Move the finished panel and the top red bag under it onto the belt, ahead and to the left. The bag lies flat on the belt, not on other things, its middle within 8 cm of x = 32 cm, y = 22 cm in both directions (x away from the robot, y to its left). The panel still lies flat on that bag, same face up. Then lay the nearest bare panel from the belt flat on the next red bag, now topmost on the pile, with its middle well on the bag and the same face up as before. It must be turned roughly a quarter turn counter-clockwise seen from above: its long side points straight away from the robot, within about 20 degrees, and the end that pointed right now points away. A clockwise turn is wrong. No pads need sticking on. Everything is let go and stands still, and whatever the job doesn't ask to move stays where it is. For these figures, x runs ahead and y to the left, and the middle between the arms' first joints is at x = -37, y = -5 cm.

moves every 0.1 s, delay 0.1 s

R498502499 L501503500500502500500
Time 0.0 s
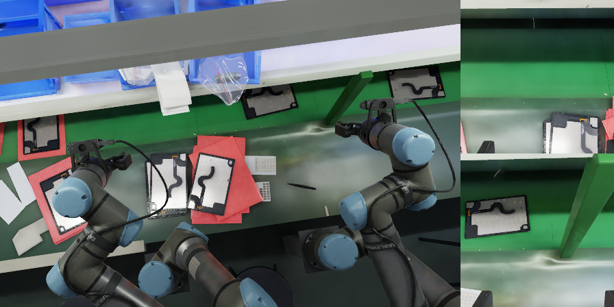C577 R597748327492587548599501513087 L417747300491586550599501516087

R496504497 L502506500500503500500
R490509494499499500500 L506515501500508500500
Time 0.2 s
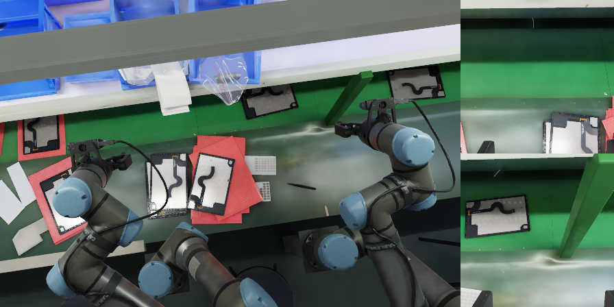C577 R596749327492587548599501513087 L417748300492586550599501515087

R486513491498498500500 L508522501500512500500
R479520486496498499500 L512533502500518500500
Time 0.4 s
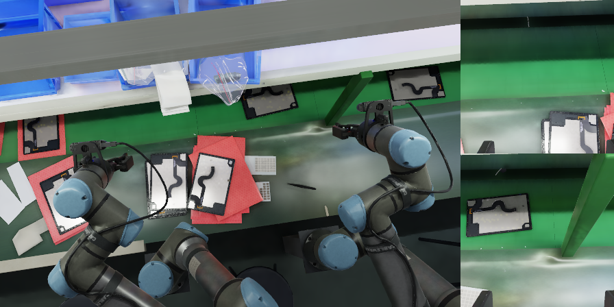C577 R594750326492588548599501514087 L418750300494586550600501509087

R476524483496498499500 L514539502500521500500
R468530479495497499500 L519549503500527500500
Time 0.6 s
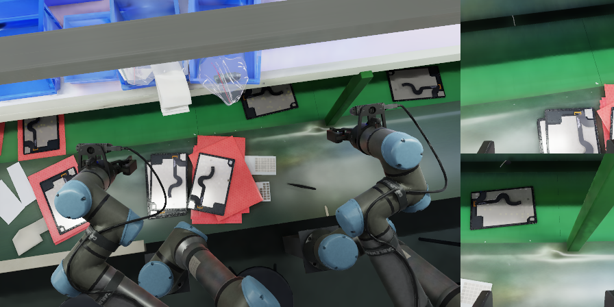C577 R591754323492589545599501515087 L421757300500586551600501498087

R465534477495496499500 L521555503500530500500
R457541472494496499500 L526566504500536500500
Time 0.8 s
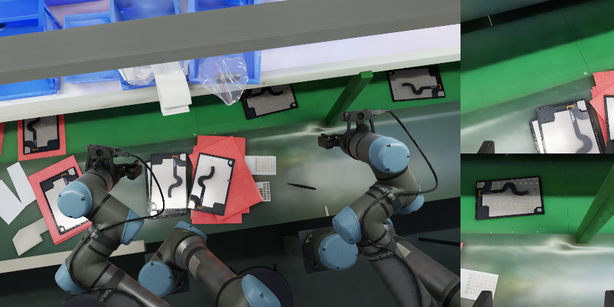C577 R585760320492590542599501517087 L424766301509586550598501480087

R454545469493496498500 L528572505499540500500
R447551465492495498500 L532575506498546501500
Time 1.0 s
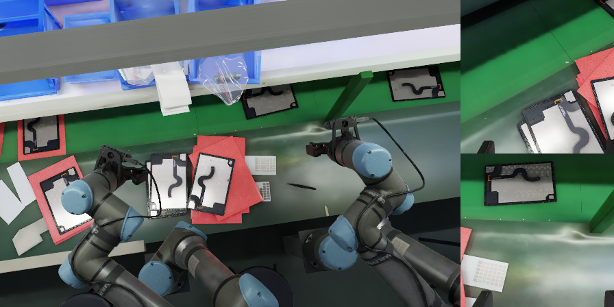C577 R577767314491592539598501520087 L429778301520586546591501458087

R443554463491494498500 L533575506496549502500
R440557460491494498500 L535576507496551505500
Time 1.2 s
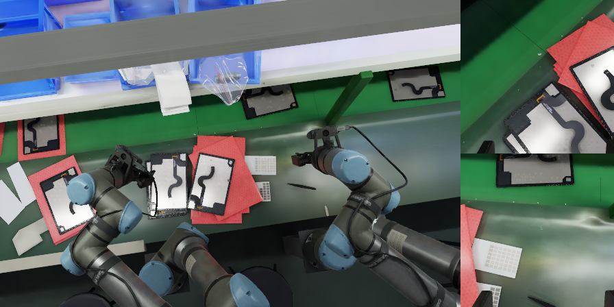C577 R567777308491594533597501523087 L435792302532587537575501433087

R438558460491494497500 L536576507496552507500
R438559460491494497500 L536570510497553509500
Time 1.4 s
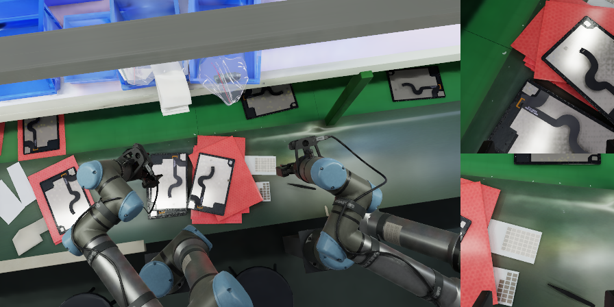C577 R556787301491596527596501527087 L441806304539589523549501413087

R438559460491494497500 L536565512497553511500
R439558460491495497500 L534554517499552513500
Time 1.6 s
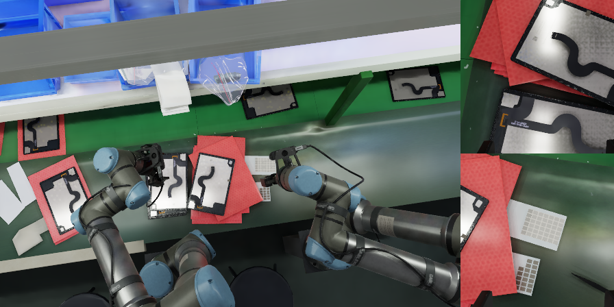C577 R545798293492597522595501530087 L448819305539592507517501401087

R440558460492495496500 L534548520501551513500
R445554463492495496500 L531536524504548513500
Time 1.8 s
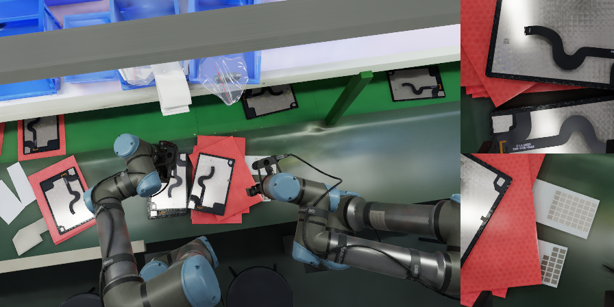C577 R533809286494599516594501533087 L454829309531595495484500401087

R449550466493495497500 L530531525506545512500
R455544471493495497500 L526519526508539511500
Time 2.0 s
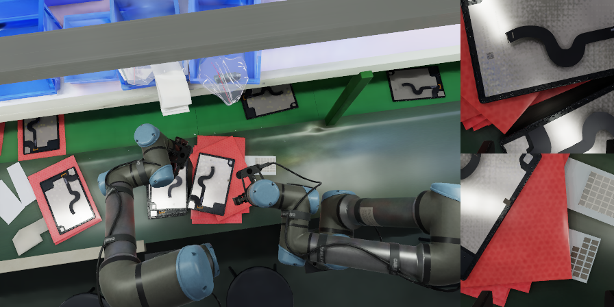C577 R523819279496599511593500536087 L460835313521597490455500411087

R459540473494496497500 L523514526508535510500
R465533477495497498500 L519505524508529508500
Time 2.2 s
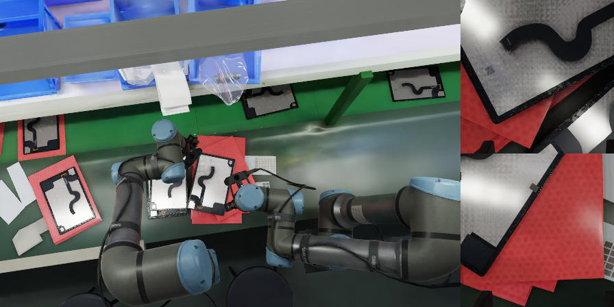C577 R515827274497600507592500539087 L464839317512599490434500425087

R469528480496497498500 L518502522507526506500
R476522485497498499500 L514499518506520504500
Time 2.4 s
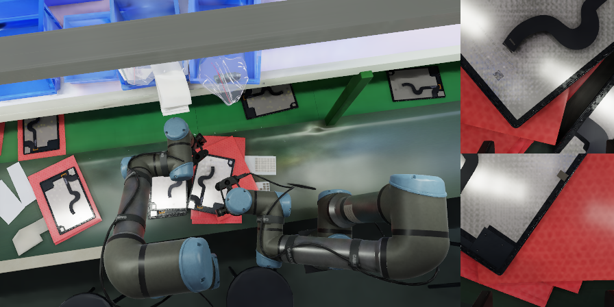C577 R509833270499600503591500541087 L468840322505600494421500438087

R480518487497498499500 L511499515505517504500
R487512491 L507500510504511502500
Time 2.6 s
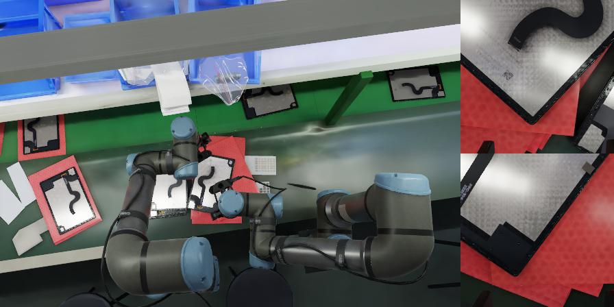C577 R505837267500600501591500542087 L470840325502600497414500449087

R490508494 L505500507502508501500
R495503498 L503500503501503500500
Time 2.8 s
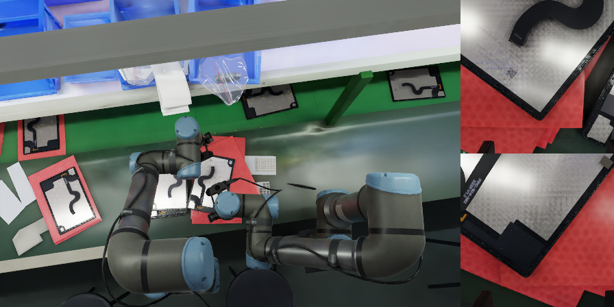C577 R503839265500600500590500543087 L472840327500600499411500455087

R497501499
hold
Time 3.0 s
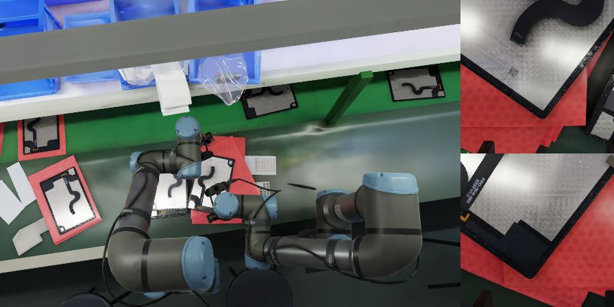C577 R502840265500600500590500543087 L472840327500600500410500457087

hold
hold
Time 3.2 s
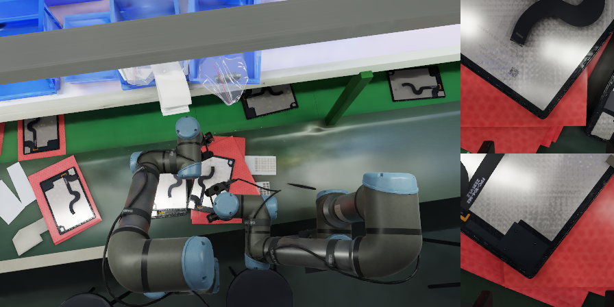C577 R502840265500600500590500543087 L472840327500600500410500457087

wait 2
R500501499500500500488 L499500501500500500483
R501502499500500500488 L499500501500500500483
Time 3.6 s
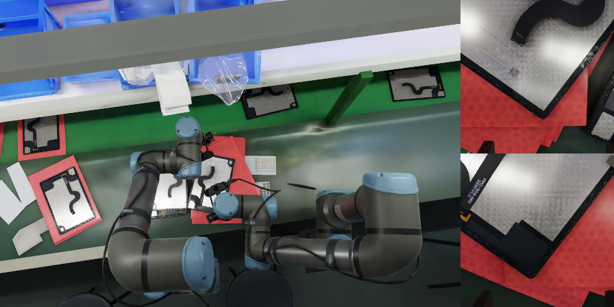C577 R502840265500600500590500543087 L472840327500600500410500457087

R503509494500500499474 L498506504500500500465
R505515490500500499485 L497512507500500500480
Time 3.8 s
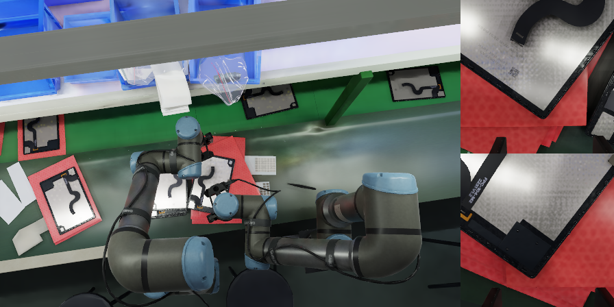C577 R501840264499600500590500543074 L472840327500600500410500457070

R507520485500500500474 L496518510500500500466
R507521484500500500487 L496519510500501500481
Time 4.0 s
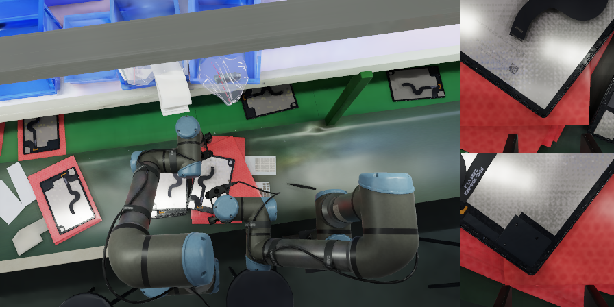C577 R502843262500600500590500543060 L472842329500600500410500457052

R506521488500500500488 L497520508500500500484
R504520493 L497520505
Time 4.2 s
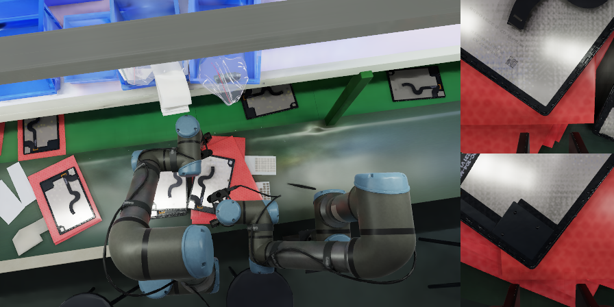C577 R503847259500600500590500543048 L471846330500600500410500457035

R502515498 L498516502
R501512499 L499512500
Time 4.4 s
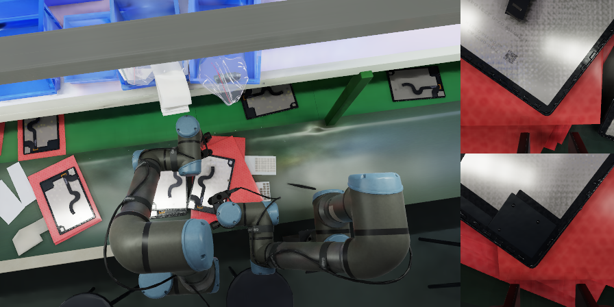C577 R504850258500600500590500543048 L471849331500600500410500457035

R501507500 L500507499
R502506500 L500506499
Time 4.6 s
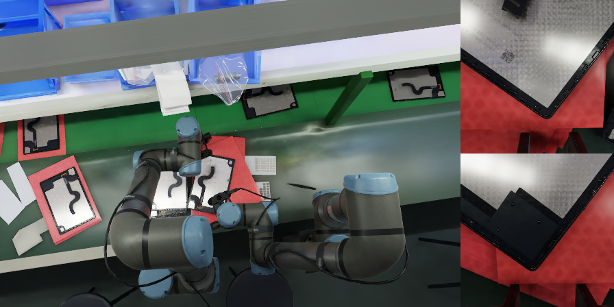C577 R504852258500600500590500543048 L471851331500600500410500457035

R501503500 L500504499
R501502500 L500503499
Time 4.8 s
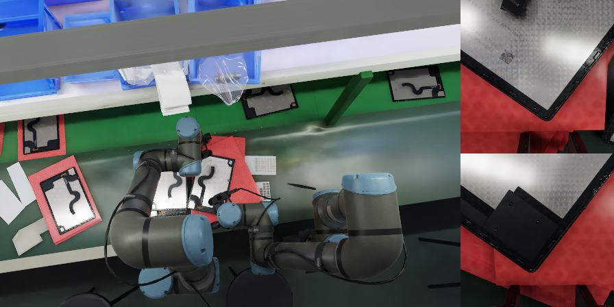C577 R504853258500600500590500543048 L471851331500600500410500457035

R500501502 L500501498
R499500503 L501501497
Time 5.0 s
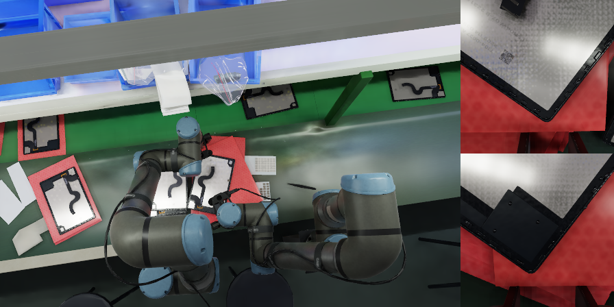C577 R504853258500600500590500543048 L471852331500600500410500457035

R499500503 L501501497
R499500502 L502500497
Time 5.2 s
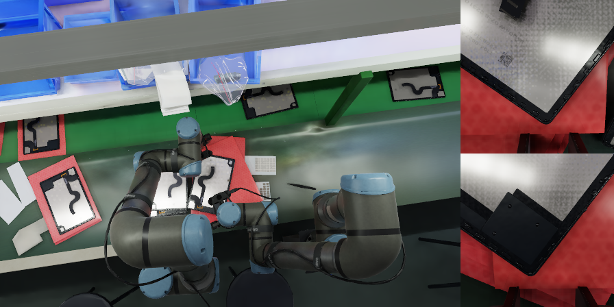C577 R504853259500600500590500543048 L471852331500600500410500457035

L501500498
L501500498
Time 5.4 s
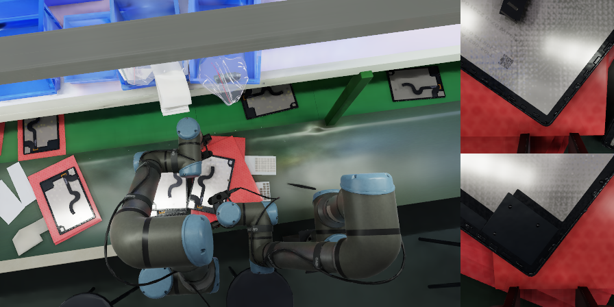C577 R504853259500600500590500543048 L471852331500600500410500457035

L501501498
L501501498
L501501498
L501501498
L501501498
L501501498
L501501498
L501501498
L501501498
L501501498
L501501498
R500499502 L501501498
R500498502 L501500497
R500496503 L501498497497501498500
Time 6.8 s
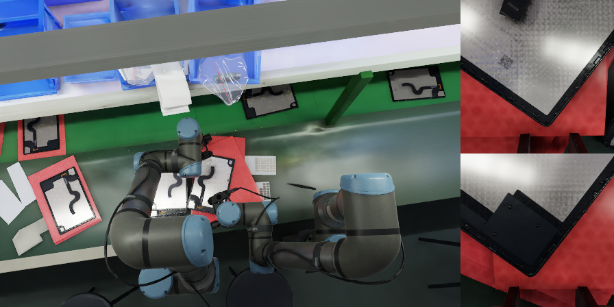C577 R504853259500600500590500543048 L471852331500600500410500457035

R499494503 L502497497495501498500
R499490503 L502494497491500496500
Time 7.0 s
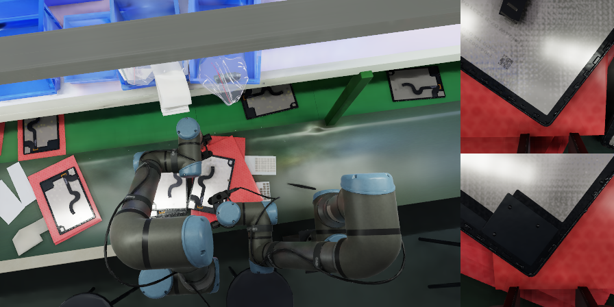C577 R504853259500600500590500543048 L471851330501600499410500457035

R499488502 L502493496489500495500
R499486502 L502491495486500493500
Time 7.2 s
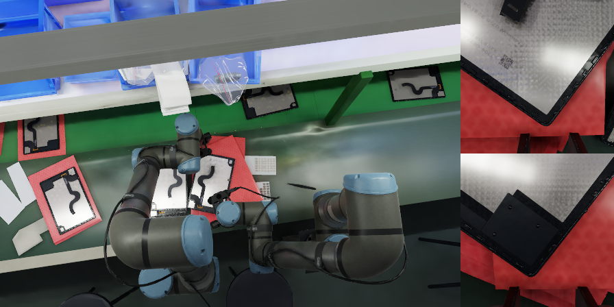C577 R504851259500600500590500543048 L471849331503600494410500457035

R498486502 L501492496485500492500
R498488502 L502494496485500493500
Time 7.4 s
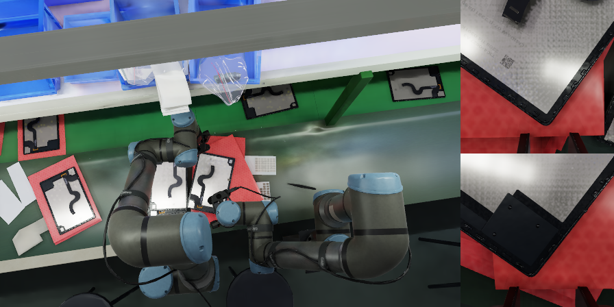C577 R504849259500600500590500543048 L471847330507599486410500457035

R499491502 L502496496487500494500
R499495502 L502499496491500496500
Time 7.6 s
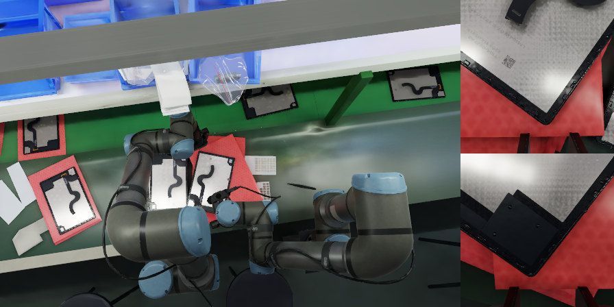C577 R504847259500600500590500543048 L471846330511597478410501457035

R499496502 L501500496493500497500
R499498502 L501502496496500498500
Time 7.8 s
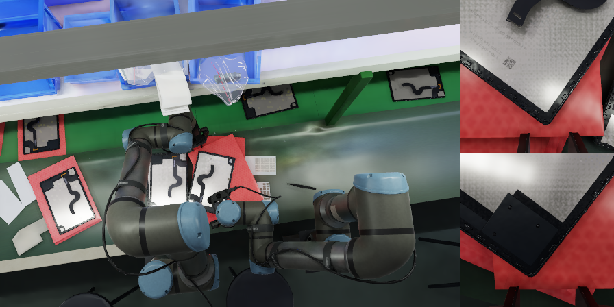C577 R504846259500600500590500543048 L471845330513595473410501457035

R499498503 L502502496
R499499503 L501502496
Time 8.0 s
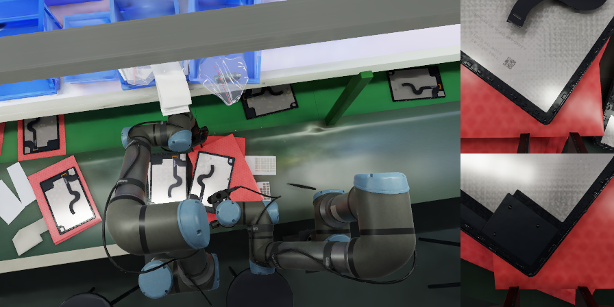C577 R504846259500600500590500543048 L471845330514595471410501457035

R499499503 L502501496
R499499502 L502501496
R499499502 L502501496
R499499502 L502501496
R499499502 L502501496
R499499502 L502501496
R499499502 L502501496
R499499503 L502501496
R499499503 L502501496
R499499503 L502501496
R499499504 L500501497
R498499505501499501500 L498501498499499500500
R498499509501497501500 L494502500499497500500
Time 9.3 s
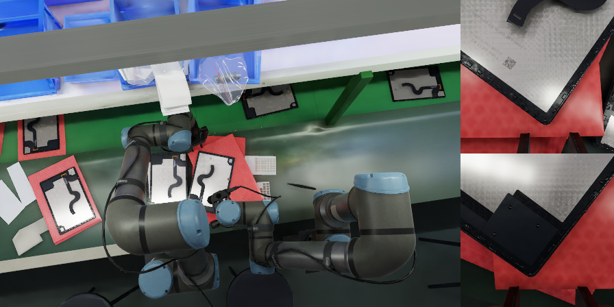C577 R504846259500600500590500543048 L471845330514595472410501457035

R497499513501496500500 L490502502499496500500
R496499518501494500500 L485502505499494499500
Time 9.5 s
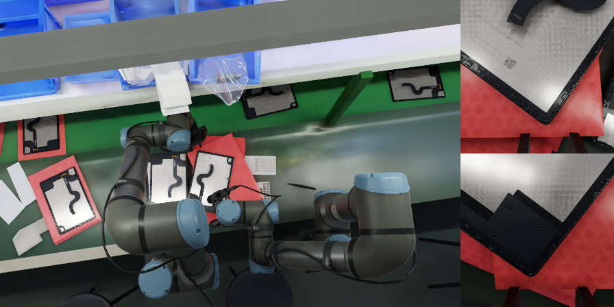C577 R504846260500600500589500545048 L469845331514595472411500455035

R496499521500494500500 L482501506498493499500
R495499526500491501500 L478502508498491499500
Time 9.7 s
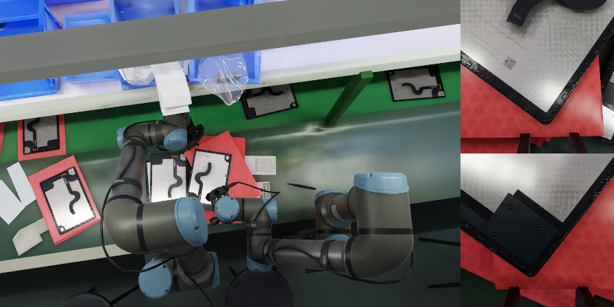C577 R503846263500600500588500548048 L466845332516595473412501452035

R494499529500491501500 L475502510498491499500
R493499535501488500500 L470502512499489499500
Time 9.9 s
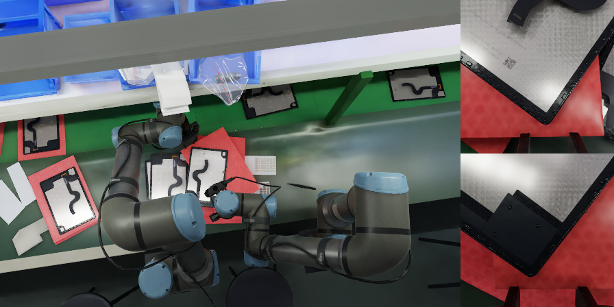C577 R502846268500600499585500553048 L462845334517595473415500447035

R492498539501487500500 L467502513499487499500
R492499545501485500500 L463502514499485500500
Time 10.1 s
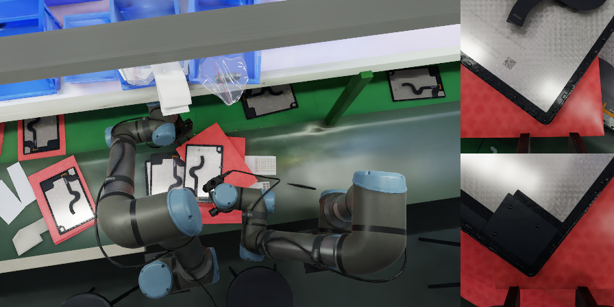C577 R501846274500600499580500559048 L456845337519595475419501441035

R490499549500484501500 L462502516498484499500
R489499554500483501500 L460502517498483499500
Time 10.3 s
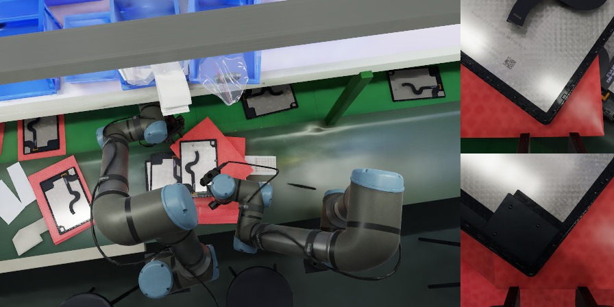C577 R500846281500600499574500567048 L448845340521595477425500434035

R488498557500482501500 L459502517498482499500
R487498559500482501500 L461502517499482499500
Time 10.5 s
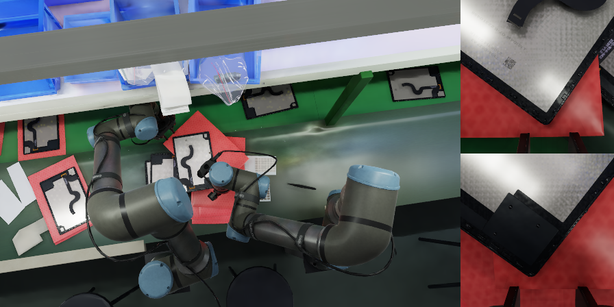C577 R498846291500600499566501575048 L440845344524595479433500426035

R486498560501482501500 L462502517499482499500
R485499561501482501500 L464502517499482499500
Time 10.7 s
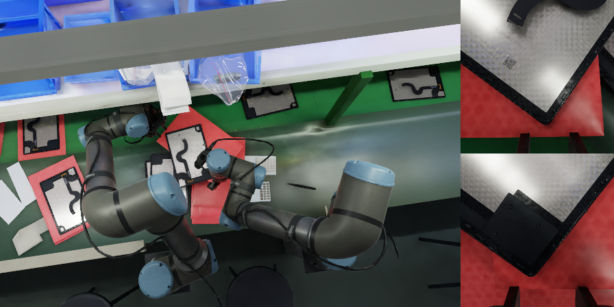C577 R496846302500600499557501582048 L432846348526595481442500418035

R484498562501482501500 L464502516499482499500
R483500564500482500500 L466503516499482499500
